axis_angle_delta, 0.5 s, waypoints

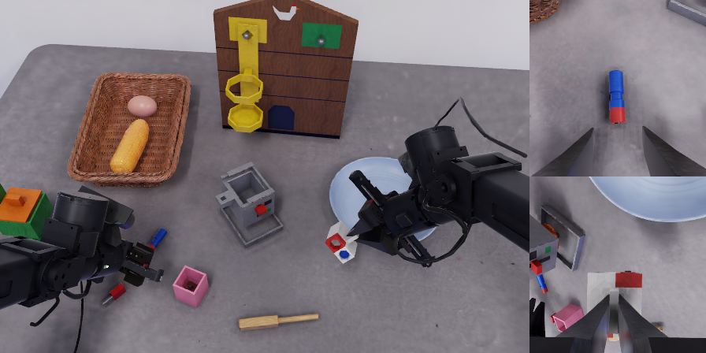R 303 -116 100, 17 57 -81, -44 -69 -58, 6. L 283 222 36, 59 -24 -77, -37 -93 0, 35. Camera -131 -16 743, 64 5 -77, 9 -100 0

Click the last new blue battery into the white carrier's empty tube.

right position: 0.0 0.0 0.0; gripper: 0.0
left position: 1.8 -0.8 -2.3; rotation: 0.08 -0.96 0.28 0.7; gripper: 3.6
